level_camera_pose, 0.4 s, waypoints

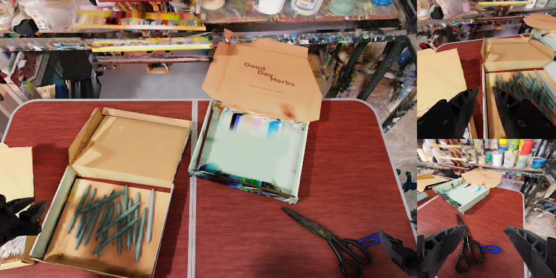R 412 669 148, -29 59 75, 94 1 35, 79. L -408 708 217, 16 70 69, 97 0 -23, 26. Camera 835, 0 88 48, 100 0 0
R603667287471559575594501535079 L398677304516570569597500477026

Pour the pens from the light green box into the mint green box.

L400683317510575565599500484026
